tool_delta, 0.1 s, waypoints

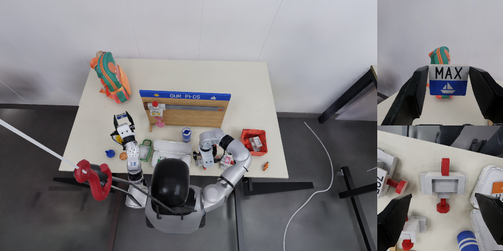R 88 993 327, 4 99 -17, -99 1 -16, 79. L -297 811 466, -37 -23 90, 92 0 38, 47. Camera 1069, 1 89 46, 100 -1 0

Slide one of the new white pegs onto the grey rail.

R500502507500498501501 L500500499500500500455
